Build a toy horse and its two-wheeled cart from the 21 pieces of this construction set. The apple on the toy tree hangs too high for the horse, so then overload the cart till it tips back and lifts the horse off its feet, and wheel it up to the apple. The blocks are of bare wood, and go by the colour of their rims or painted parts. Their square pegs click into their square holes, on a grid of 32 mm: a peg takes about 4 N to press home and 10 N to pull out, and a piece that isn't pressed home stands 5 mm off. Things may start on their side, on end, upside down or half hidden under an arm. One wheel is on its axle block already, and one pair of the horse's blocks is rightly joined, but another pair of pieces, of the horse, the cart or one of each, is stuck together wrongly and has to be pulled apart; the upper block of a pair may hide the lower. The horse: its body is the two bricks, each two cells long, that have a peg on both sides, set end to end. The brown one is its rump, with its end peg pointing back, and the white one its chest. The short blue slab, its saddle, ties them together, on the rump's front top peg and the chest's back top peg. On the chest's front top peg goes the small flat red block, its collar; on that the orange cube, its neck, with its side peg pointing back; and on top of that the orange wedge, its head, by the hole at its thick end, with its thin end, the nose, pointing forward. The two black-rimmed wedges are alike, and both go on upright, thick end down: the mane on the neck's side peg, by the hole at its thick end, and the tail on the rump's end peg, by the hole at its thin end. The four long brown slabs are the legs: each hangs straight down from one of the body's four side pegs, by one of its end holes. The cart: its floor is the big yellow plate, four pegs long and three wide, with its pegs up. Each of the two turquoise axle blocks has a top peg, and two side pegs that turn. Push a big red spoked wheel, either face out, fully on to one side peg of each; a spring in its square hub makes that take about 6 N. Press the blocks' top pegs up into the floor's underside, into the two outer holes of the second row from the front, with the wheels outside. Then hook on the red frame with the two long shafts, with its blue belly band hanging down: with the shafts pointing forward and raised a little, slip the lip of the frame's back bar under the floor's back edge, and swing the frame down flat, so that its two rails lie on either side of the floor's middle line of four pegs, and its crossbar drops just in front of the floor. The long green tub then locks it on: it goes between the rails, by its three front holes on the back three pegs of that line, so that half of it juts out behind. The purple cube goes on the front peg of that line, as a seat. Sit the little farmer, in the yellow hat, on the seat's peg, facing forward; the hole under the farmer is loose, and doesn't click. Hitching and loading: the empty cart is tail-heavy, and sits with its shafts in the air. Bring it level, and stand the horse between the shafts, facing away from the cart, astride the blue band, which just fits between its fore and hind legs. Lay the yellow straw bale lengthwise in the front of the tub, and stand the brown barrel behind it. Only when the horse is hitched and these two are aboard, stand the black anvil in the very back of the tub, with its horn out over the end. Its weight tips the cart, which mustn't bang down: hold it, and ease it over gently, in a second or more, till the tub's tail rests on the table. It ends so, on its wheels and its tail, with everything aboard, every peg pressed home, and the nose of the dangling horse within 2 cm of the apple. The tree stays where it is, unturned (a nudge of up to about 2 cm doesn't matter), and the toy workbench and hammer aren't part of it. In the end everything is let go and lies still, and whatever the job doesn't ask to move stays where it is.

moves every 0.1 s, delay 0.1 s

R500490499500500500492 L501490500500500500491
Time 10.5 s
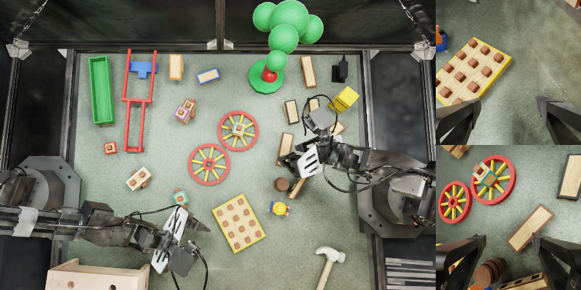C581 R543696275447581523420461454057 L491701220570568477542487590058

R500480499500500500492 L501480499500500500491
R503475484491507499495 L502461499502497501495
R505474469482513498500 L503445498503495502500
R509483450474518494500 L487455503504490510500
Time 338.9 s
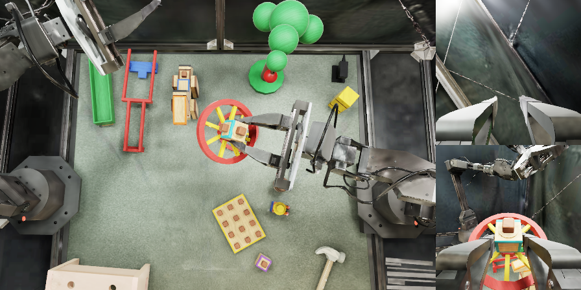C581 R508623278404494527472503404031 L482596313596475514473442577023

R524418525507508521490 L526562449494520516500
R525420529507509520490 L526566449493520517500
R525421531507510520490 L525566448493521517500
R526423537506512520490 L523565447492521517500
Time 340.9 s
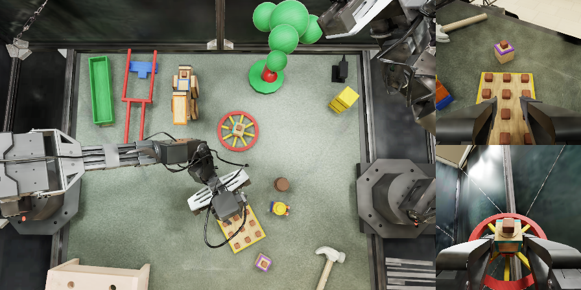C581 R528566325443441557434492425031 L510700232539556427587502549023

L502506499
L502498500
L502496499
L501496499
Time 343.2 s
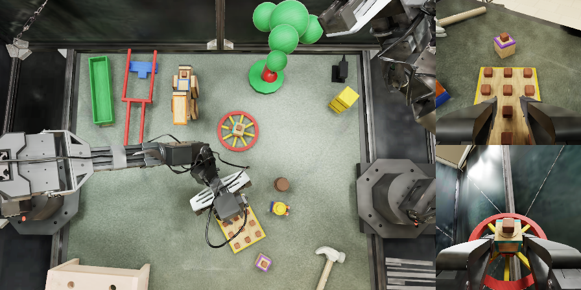C581 R528566325443441557434492425031 L511702233540556428587500549023

L500506502
L499510502
L499514502
L500513502
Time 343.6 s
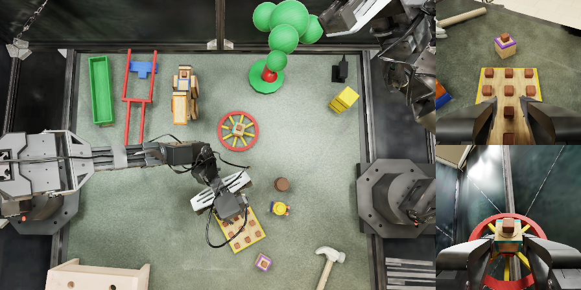C581 R528566325443441557434492425031 L511703233540556427588500548023

L500512502
L501513503
L500514503
L500514502
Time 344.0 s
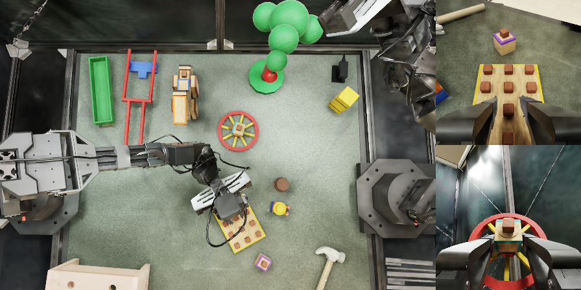C581 R528566325443441557434492425031 L511705233540556427588500548023

L500512502
L500512502
L499511502
L499510502
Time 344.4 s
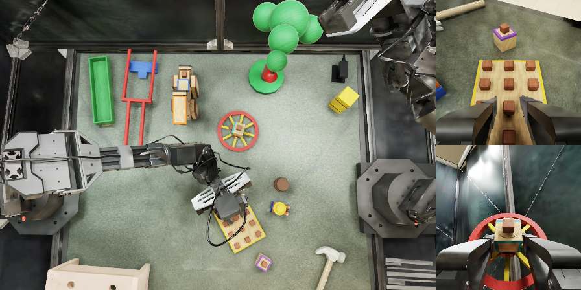C581 R528566325443441557434492425031 L511707233540556427588500548023

L500509502
L499509502
L500509502
L500509502
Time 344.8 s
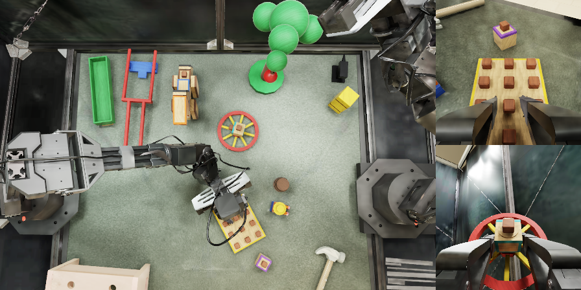C581 R528566325443441557434492425031 L512708233540556427588500548023

L500509502
L499509502
L500508503
L499508502
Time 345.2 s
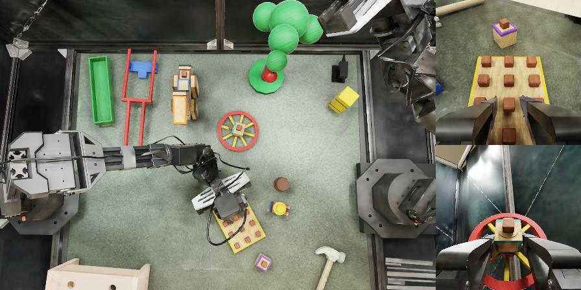C581 R528566325443441557434492425031 L511709233540556427588500548023

L499507502
L500506503
L499506503
L499507502
L499506503
L500500500500500500500
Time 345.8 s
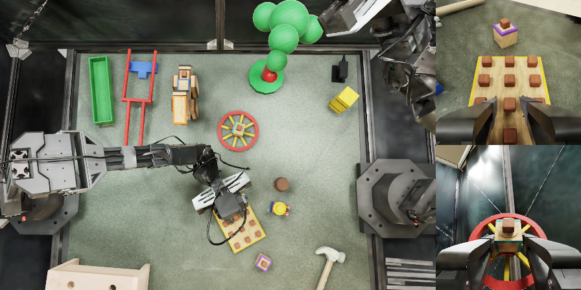C581 R528566325443441557434492425031 L512710233540556427588500548022

hold
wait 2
L499501500500500500478
L500501500500500500477
L499501500500500500489
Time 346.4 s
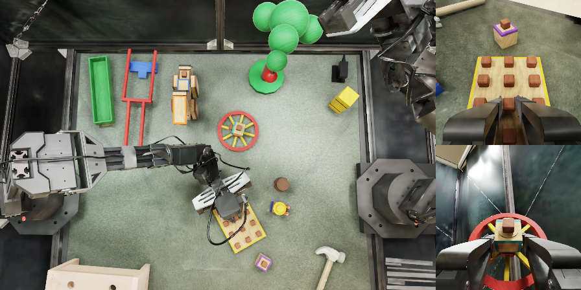C581 R528566325443441557434492425031 L512709232540555427588500548012

L500501501500500500489
L499501500500500500489
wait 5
L499492500
L499484500
L498470494495498503490
L496457488490496504490
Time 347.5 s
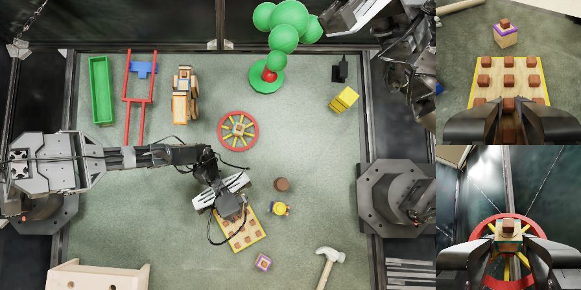C581 R528566325443441557434492425031 L511708232540555427587503549012

R492503487502499490490 L496448476479491508490
R483507475503498481490 L496444466470488511490
R475519460506497470490 L498443463464487513490
R470530449509495463490 L500443463463487514490
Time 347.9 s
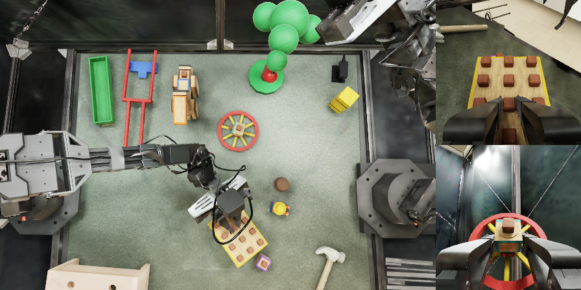C581 R524568319432451555434508425031 L510693224544538418577532556012

R471540447511493459490 L504443470462487514490
R474547449512493458490 L507441474461487513490
R481550455515494458490 L510442481461488512490
R485550456517493458490 L511441486460489512490
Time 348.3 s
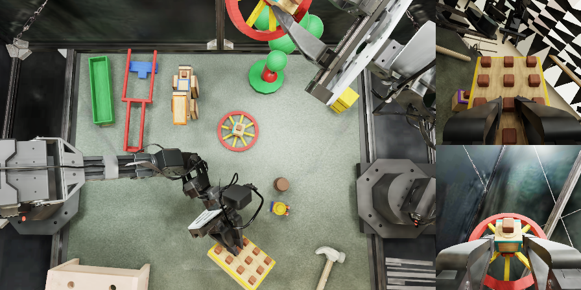C581 R515581302412483544454550427031 L512676216554509416556570544012

R492547459518491459490 L512443492460490511490
R496544462518491461490 L513443497460490510490
R502538466518490463490 L514444503459492509490
R505535469520489463490 L514446507459493508490
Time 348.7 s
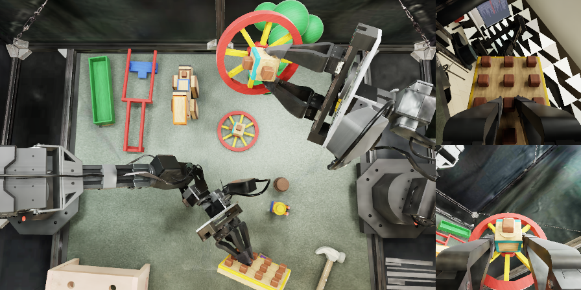C581 R514598289409520535495580441031 L518660216566481428537592510012

R510531474521489464490 L514449512459494507490
R511529477521488464490 L514453516458494506490
R512527479520488463490 L512457520458495504490
R515524482520488463490 L512462522458496503490
